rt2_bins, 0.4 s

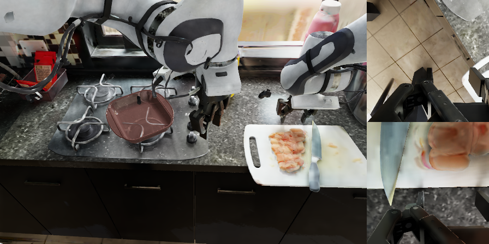R 604 -339 17, 0 -1 -100, -2 100 -1, 70. L 346 -22 238, -1 0 -100, 82 -57 -1, 52. Camera -103 0 713, 70 7 -71, 7 -100 -3

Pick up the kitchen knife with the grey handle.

0 128 128 140 128 128 128 53 128 128 128 128 128 128 104
